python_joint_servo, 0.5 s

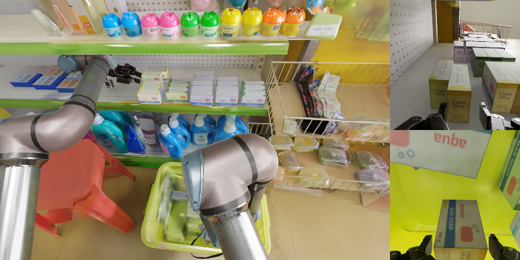R joints 118 -29 125 -169 -119 -239, 312 -151 85, -1 -56 -83, 100 2 -3, 79. L joints 101 -26 24 -67 -155 -68, 835 366 582, 3 -92 -40, -100 -3 1, 48. Camera 74 -20 1093, 64 10 -76, 10 -99 -5
right.servo_j([2.054, -0.499, 2.177, -2.941, -2.081, -4.166])
right.gripper.move(0.079)
left.servo_j([1.757, -0.457, 0.422, -1.176, -2.714, -1.180])
left.gripper.move(0.048)

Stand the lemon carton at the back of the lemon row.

right.gripper.move(0.080)
left.servo_j([1.739, -0.585, 0.673, -1.346, -2.711, -1.225])
